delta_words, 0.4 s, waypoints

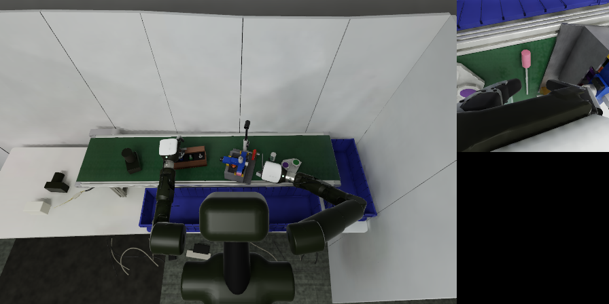R 163 1174 558, -17 86 49, -97 -23 7, 32, tips -6 121 172, -8 172 177, -15 118 112, -34 121 109, -54 124 107. L -266 1126 697, 32 78 54, -2 -57 82, 42, tips 6 122 170, 8 184 172, 20 125 109, 38 127 108, 58 129 106. Camera 1270, -2 86 51, 100 2 0

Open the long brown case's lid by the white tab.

R left 1 up 24 near 13 tipaway 1 open 7t500501500 L left 5 up 7 away 47 tipnear 6 cw 2 tipleft 2 open 8t500501500i500500500
